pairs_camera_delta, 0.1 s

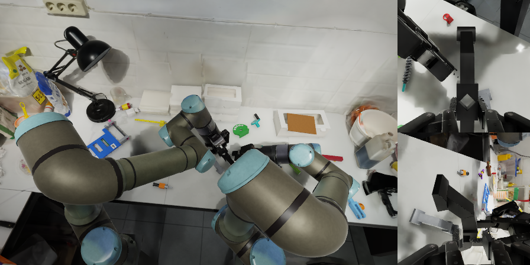R 161 99 1004, -88 7 47, -41 -59 -69, 34. L 101 83 1028, 41 59 69, -78 62 -7, 31. Camera 1053, 2 -56 -83

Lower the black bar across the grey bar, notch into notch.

R: position x=+3 y=+0 z=-2 rotation rx=+0.0 ry=+0.0 rz=+0.1 grip=-1 | L: position x=+0 y=+0 z=+0 rotation rx=-0.1 ry=-0.1 rz=+0.1 grip=-30
